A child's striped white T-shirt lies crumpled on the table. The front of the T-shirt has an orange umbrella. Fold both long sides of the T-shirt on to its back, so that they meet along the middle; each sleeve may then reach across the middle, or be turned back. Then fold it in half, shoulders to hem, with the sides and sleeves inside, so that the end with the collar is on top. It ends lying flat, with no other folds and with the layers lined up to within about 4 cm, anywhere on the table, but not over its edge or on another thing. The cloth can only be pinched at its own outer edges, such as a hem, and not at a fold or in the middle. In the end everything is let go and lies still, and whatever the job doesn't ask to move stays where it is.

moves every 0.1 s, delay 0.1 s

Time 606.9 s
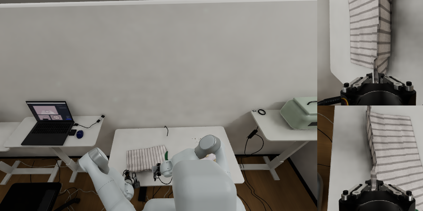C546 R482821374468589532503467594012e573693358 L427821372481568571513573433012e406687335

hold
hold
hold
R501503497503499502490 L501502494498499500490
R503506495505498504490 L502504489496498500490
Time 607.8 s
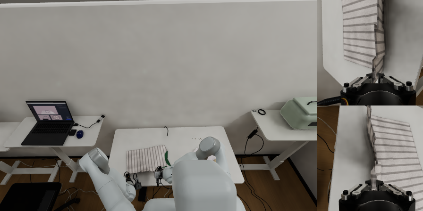C546 R482825370461584538500458591012e574697357 L428823366477572565516569429012e406688335

R504491499497499498529 L501505491e507500506
R505482499495497496518 L501505492e508499507
R509469505496495497510 L501504493
R515464508497493497500 L500504493
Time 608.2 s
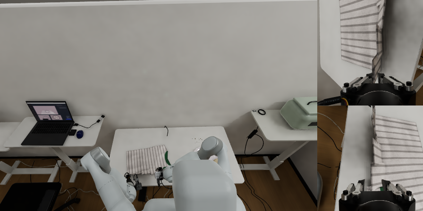C546 R484822367462587532495464593041e578695357 L429824364477573564517568429012e408688336

R516471510498495498500 L500503494
R522486517499494499496 L501503494
R529499520499492499500 L501503494
R535504526500493499500 L501503494
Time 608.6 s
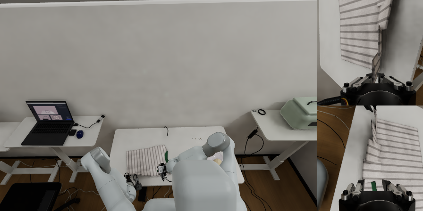C546 R490814370460589523484468593041e583683356 L428824364477573564517568428012e408688336

R524502520500496499500e520498495 L501503495e506499505
R521503516500497499495e519504496 L501503495e507499505
R516504513500497501495 L501503495
R518505513500498500500 L500503495
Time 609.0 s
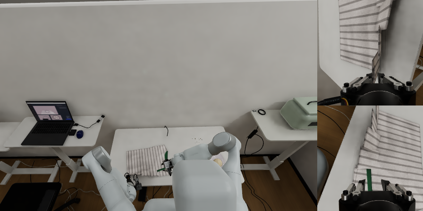C546 R498815376459589520476469592037e590681354 L429824364477574564517567428012e409688337

R515505510500498500500 L501502495
R512503509e511505497 L501502495
R511502508500499499500e512506497 L501502496
R509502506 L500502497
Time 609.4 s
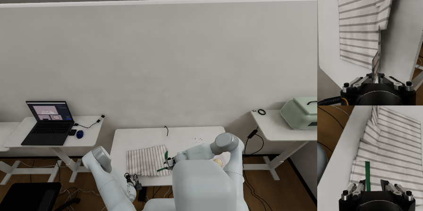C546 R503817380458589518472469591035e593682353 L429824363477574563517567428012e409687337

R507502507500499500500 L500502497
R507502506 L501502497
R508503506500499500500 L501502497
R506502503 L501502498
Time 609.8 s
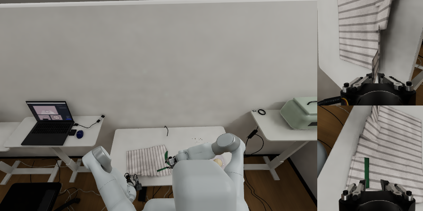C546 R505818382458589517470469590035e595683353 L429824363477574563517567428012e409688337

R504501502 L501501498
R502500501 L501501498
L501501498
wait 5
R499509500 L500498502
R499517500500499500500 L499496504
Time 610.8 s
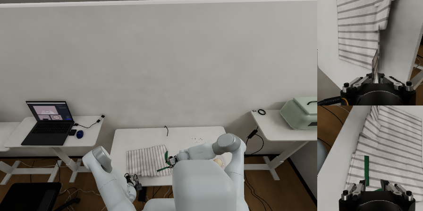C546 R506819383458589517470469590035e595683353 L429824362477575563517566427012e409688337

R499516498 L499496505
R498513499 L499496505
R497511500e501514501 L499495505
R497511500500499500500e502515500 L499495505
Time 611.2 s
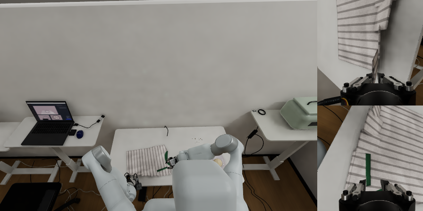C546 R506824383458589517469469590035e594687354 L429824363477575562518566427012e409686337

R498510499 L499495505
R499509501 L499496505
R498508500 L499496505
R497508500500499500500 L499495506
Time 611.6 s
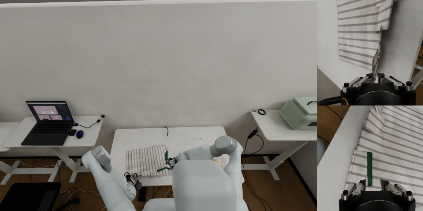C546 R506828383458589516469469590035e594692354 L429823363477575562518566427012e409685337

R497507499 L499495506
R498504499e503508499 L500496505
R498502499e504506499 L499497504
L500497504
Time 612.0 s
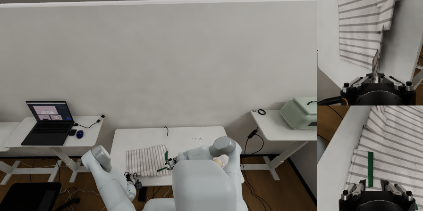C546 R505830383458589516468469590035e594694354 L429823364477575562518566427012e409685337

L500497504
L500497504
L500497503
L500498502
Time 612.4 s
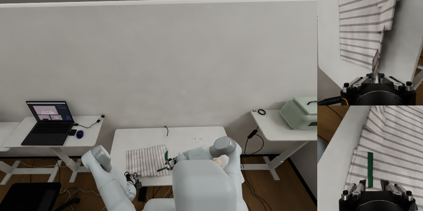C546 R505830383458589516468469590035e594694354 L429822364477575562518566427012e409685337

hold
hold
R500503500
R500506500
R500506499
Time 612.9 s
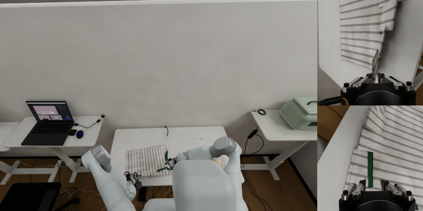C546 R505830383458589516468469590035e594695354 L429822365477575562517566427012e409684337

R499505499
R498505499
R498505499e503509499
R498505499e504509498
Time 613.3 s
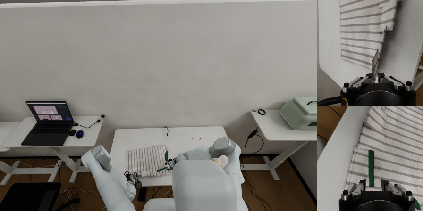C546 R505832383458589516468469590035e594697354 L429822365477575563517566427012e409684337

R500505499
R501505500
R500505500
R500500500
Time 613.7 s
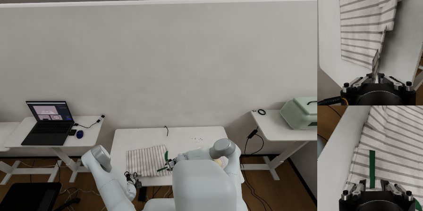C546 R505834383458589516468469590034e595699354 L429822365477575563517566427012e409684337

R500500500
R500499500
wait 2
R500501499500500500491
R500503498500500500491
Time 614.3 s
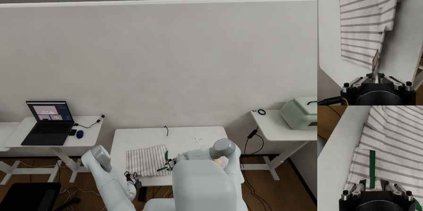C546 R505834383457589516468469590033e595699354 L429822365477575563517566427012e409684337

R500502499500500500468
R500501499500500500473
R500501499500500500484
R500501499500500500490
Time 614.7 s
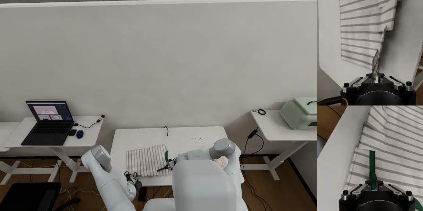C546 R505834383457589516469469590011e595699354 L429822365477575563517566427012e409684337

R500501499500500500490
R500500499500500500490
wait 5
R502488492504503498490 L499499502498498501490
R504477483507506496490 L498497504496497502490
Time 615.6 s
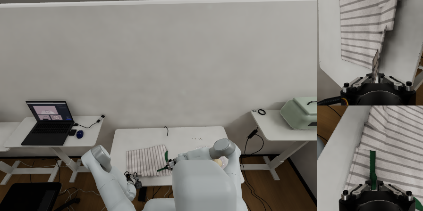C546 R506834383459589518469468590011e595699354 L428822364476575562518566427012e410684337

R500480482504504498490 L501496506498498501490
R499476490504503499490 L501496507497499501490
R502468495507505498490 L499496506495498502490e516483507
R500461492508506499490 L500493511495498503490e521479509
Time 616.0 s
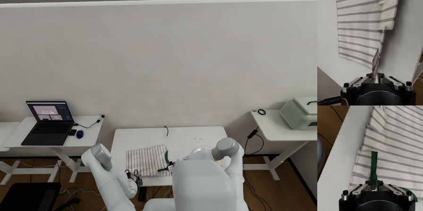C546 R507826378465589528474462589011e598695353 L428821365473578556519562423012e411680338

R499474493505503500490 L500495509497500502490
R498475502503502501490e494474501 L498495511494500502490
R500469512504503500490e490465501 L497496511489500502490
R498470513504501500490 L498493517493501502490e526474506
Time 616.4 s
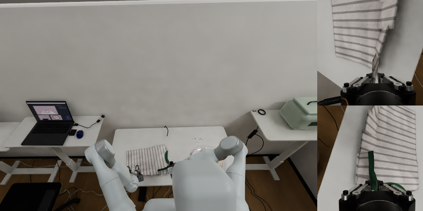C546 R508814377467587536480456588011e600688352 L427820367470583547518553417012e418673340

R497477514 L498494517490501501490e531472506
R498481518499501500490e487470499 L497497514483501500490
R497482527e482469500 L495493523483500501490
R496485531500499499490 L494494525484500501490
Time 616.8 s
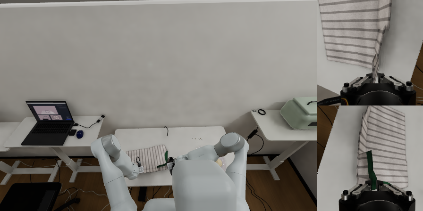C546 R507806382467587536481456588011e597678351 L427819370471591529517534408012e428663342

R496493530496499498490 L496498524483500499490
R495498532493500498490 L496500524483500498490
R494503535492500499490 L496502523483500498490
R494507535492499499490 L496505521483500498490
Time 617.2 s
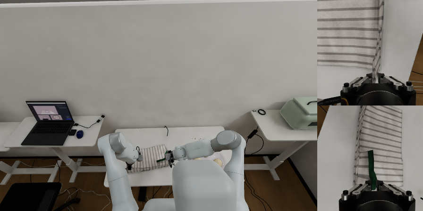C546 R506805393469591529479464591011e590673352 L426819375473596502517507402012e436662344

R494513534491499498490 L496506521483500498490e502531513
R494517533491499498490 L496507520483500497490e499538513
R493521532492498498490e481536510 L499509518485499497490
R494524529493497498490e482543509 L498509516488500498490
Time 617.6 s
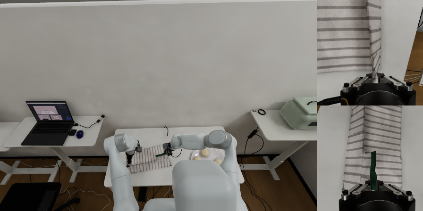C546 R504810405471595515477478595011e581678355 L425820380477594476517480404012e438673349

R493524524493497499490 L499509514490501498490e502538508
R495516516496498499490 L498506510494500499490e495526503
R495513513498498499490e489525502 L501506508496499499490
R496513510497498499490e491528501 L501504505495500499490
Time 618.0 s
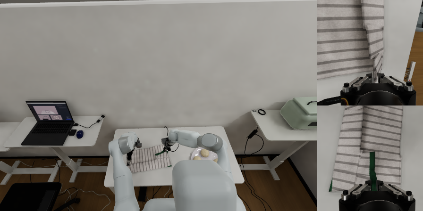C546 R502817414473596507473485595011e575691357 L424823383479591464516467407012e440686352

R495513511496499500490 L500505506495500499490
R495510509497499500490 L500504505496500499490
R496508508 L500504505497500499490e497519500
R497507505499499500490e494519499 L502503504497500499490e497517500
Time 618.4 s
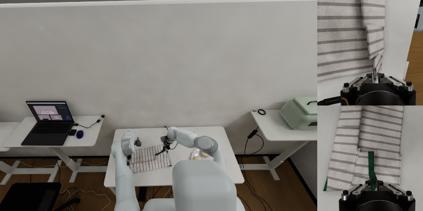C546 R501821418474597503471490595011e570700358 L424824384480588457515460410012e441693353

R498507504498498500490e495520498 L502503503497499498490
R496506504 L500503503
R497506506498500500490 L500503504498500500490
R497505504 L502502502
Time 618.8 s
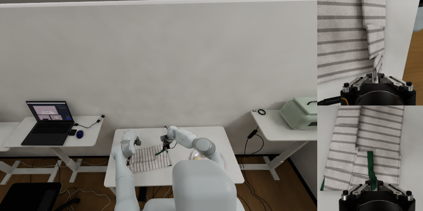C546 R501824420475597500470492595011e568705357 L424824385481587454516456412012e441699353

R497503503 L502502502
R498501500e500507499
Re502505499
hold
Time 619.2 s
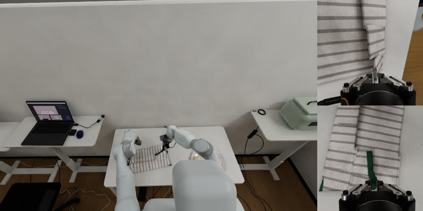C546 R500825420475597499469493595011e566708357 L424825385481586453516455412012e442701354

hold
hold
hold
hold
hold
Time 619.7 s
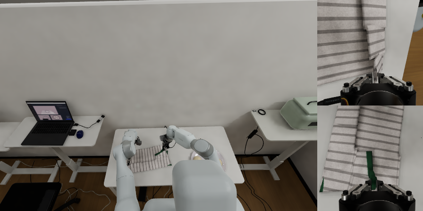C546 R500825420475597499469493595011e566708357 L424825385481586453515455412012e442700354

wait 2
R500500499503500501508 L499500501502501501509
R499499499506501502500 L499499501505502502500
R500497498503501502516 L499497498504502501519
R501495500501500501516 L499496497501501500519
R503482501499500500517e511496500 L501487505500500500520
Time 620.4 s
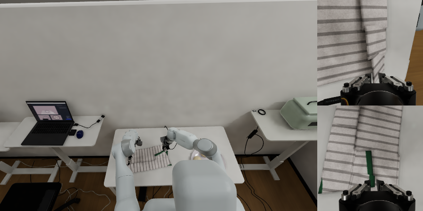C546 R500825420473596504471488595019e571706357 L425825386479588457514459410022e441696354

R505470499498499499508e515490500 L504477514500500501510
R512466497499501502500 L512478523506499498500e493485498
R520470492501502504500 L518485525511499496500e486479495
R521478491501502504500 L516491516508499495500
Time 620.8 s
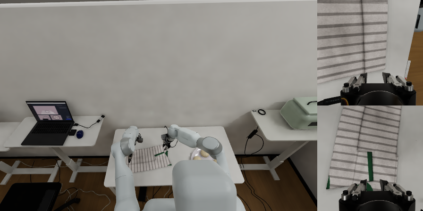C546 R503815418472596502470489595031e579703357 L428818391481590461514463408036e441692353

R523481489502502504500 L519494514507499495500
R525481486504503505500 L520497517510498494500
R530480483504503506500e559492480 L523496518511498493500
R522486489503502504500e541498484 L515497510506499495500
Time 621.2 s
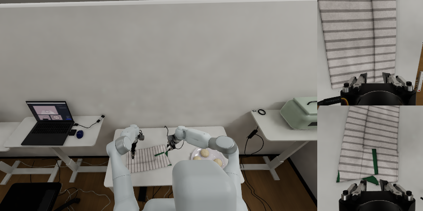C546 R512808413467594507474484595031e596697353 L436816399489596473513475404036e436686352

R521486489503503505500 L516499511507499496500e487497495
R523485484504503506500 L520502517510499495500e484497494
R531482482504504506500 L526501519511499493500
R522488490502503503500 L516500511507500496500
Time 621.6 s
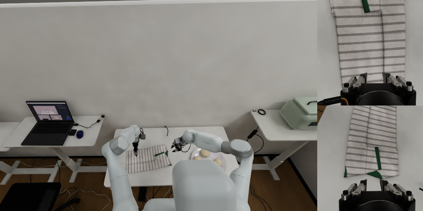C546 R521802408460591512479478595031e613695346 L443816406496599485513486402036e432684350

R521488490503503504500 L514503512506499496500
R523484487505503506500 L519508518509499496500
R531483482505504507500 L524511521510499495500
R522488489503503505500 L517507511506499496500
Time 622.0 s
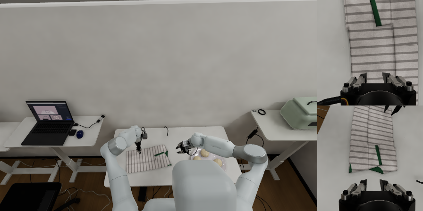C546 R529797403455587518484472595031e626694336 L450818413501600497513497401036e431685349

R522489489503503505500e528505470 L516510513506499497500
R524486487505503506500e531506462 L520514520509499496500
R528487483505504507500 L523516520509500495500e498519501
R522491487503503505500 L516511513506500497500e497515500
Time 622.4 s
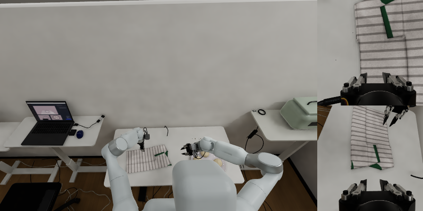C546 R538792398449582525490465593031e638695324 L458823420507599508514507401036e431689350

R518492489502503504500 L512509513505499497500
R515492491503502504500 L511508514506499498500
R514493491503502503500 L511508512505499498500
R512495493502502502500 L511507508504500498500
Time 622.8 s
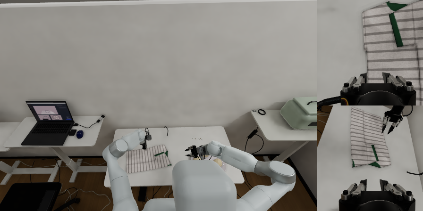C546 R545789394445578530495461592031e645695313 L463827426510598516515514402036e430694350

R509495494501501502500 L508505508504500499500
R507496496501501502500 L506504506503499499500
R506496496501501502500 L506503506
R505496496502501502500 L505503506502500499500
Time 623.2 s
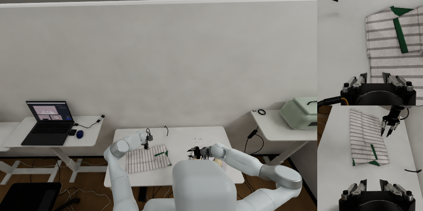C546 R549787392444576532498460591031e648695307 L466829428512597520516518403036e431696350

R506497496 L505503506503500499500
R505497495501500502500 L505503505503500499500
R503498497 L504502503
R502500498 L502500502
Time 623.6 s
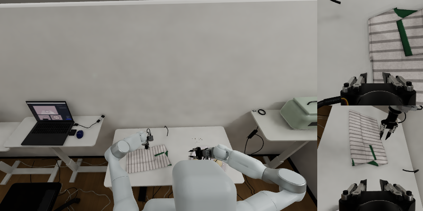C546 R551786391442574534499458591031e650695303 L468830430513597522516520403036e432698351

hold
hold
hold
R498500499
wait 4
L500503500
L500506500500499500500
L500507500
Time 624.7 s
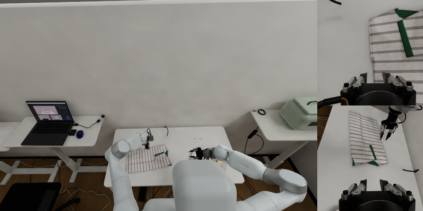C546 R551786391442574534500458591031e650695303 L469831431513596523516521404036e432698351

L499507500
L499507500
L499506500
L500506500
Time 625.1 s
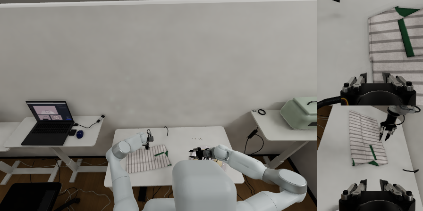C546 R551786391442574534500458591031e650695303 L469833431513596523517521404036e433700351

L499505501
L500505500
L500505500
L500505500e497508498
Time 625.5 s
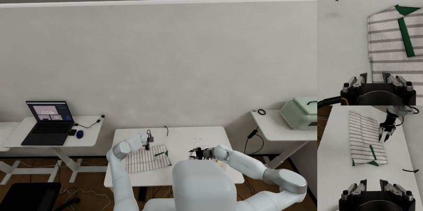C546 R551786391442574534500458591031e650695303 L469835431513596523517521404036e433702351

L499505501e497509498
L497506499
L500500500
L500500500500500500500
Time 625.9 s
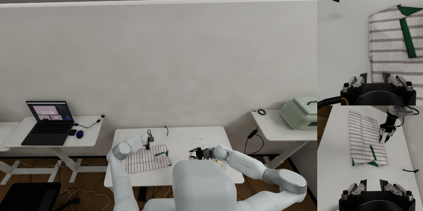C546 R551786391442574534500458591031e650695303 L469835432514596524517521404036e433704351

hold
hold
hold
L497502498499500500488
L495502496499499501488
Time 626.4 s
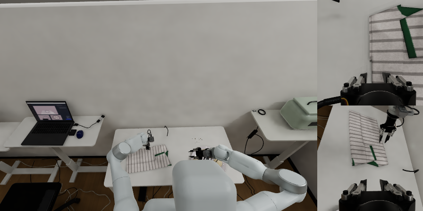C546 R551786391442574534500458591031e650695303 L470835432514596524517521404035e433704351

L495501497500499501466
L497501498500499500473
L498501499499500500484
L498500501500500500489
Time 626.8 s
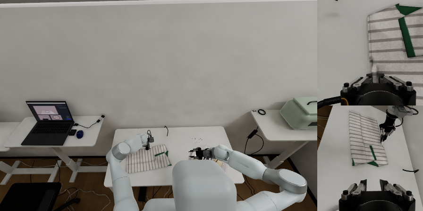C546 R551786391442574534500458591031e650695303 L469836431513596523517521404011e432704350

L498500501500500500489
L499500500500500500489
hold
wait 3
L500488497502500501490
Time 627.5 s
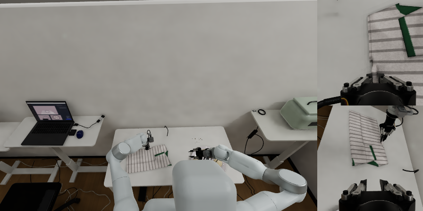C546 R551786391442574534500458591031e650695303 L469836431513596523517521404012e432703350

L500476493504500501490
L503464486507500501490
L505460479509500501490
L510467467513501502490
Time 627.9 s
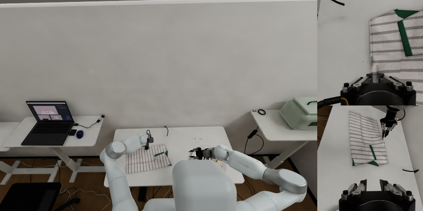C546 R551786391442574534500458591031e650695303 L467826428511594532518529406012e424695347

L511474461517502502490e462485477
L514489453517503502490e468501480
L513498455517502502490
L512504466509502501490
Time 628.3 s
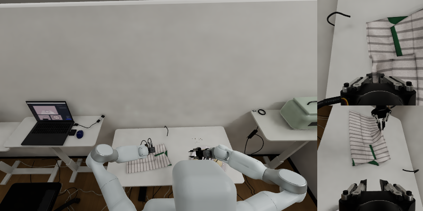C546 R551786391442574534500458591031e650695303 L469816417507583556516554417012e412689339

L508512468508501501490
L505513473514500502490e504523503
L506518470507500502490e509515507
L506521473506501502490
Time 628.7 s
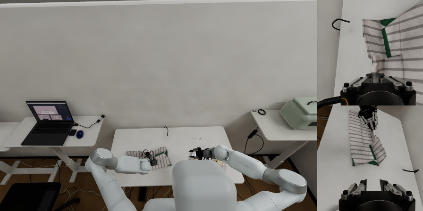C546 R551786391442574534500458591031e650695303 L472820407504573568514567427012e410697338

L505521479511501502490
L504524475505501501490
L503515483502501501514e515509509
L503505494504500501506e517502511
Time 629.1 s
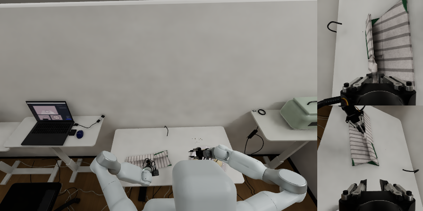C546 R551786391442574534500458591031e650695303 L473827399503565576512575435012e413706340

L504502497502503502518
L504499500500504503512
L510492507499509507509e521477514
L517489509499515510500e532466519
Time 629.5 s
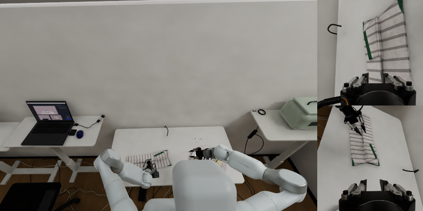C546 R551786391442574534500458591031e650695303 L474827398504564576506576435029e418704343

L518485512499517512500
L515487510499516512500
L516486511499516512500
L515487510499517512500e538464510
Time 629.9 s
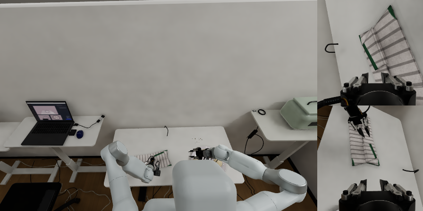C546 R551786391442574534500458591031e650695303 L481823401511568573480573435030e430691349

L516487512499517512500e539466508
L515489512499517513500
L515492514500516512500
L516494513500516512500
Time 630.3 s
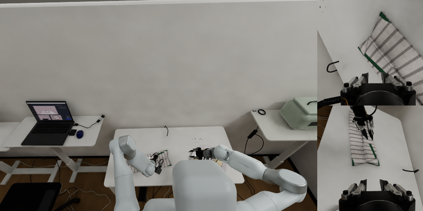C546 R551786391442574534500458591031e650695303 L487820405516572567452565441030e443680352

L515496513499516512500e517488500
L516497513499516512500e510492499
L515500514499515511500
L518502513499516511500
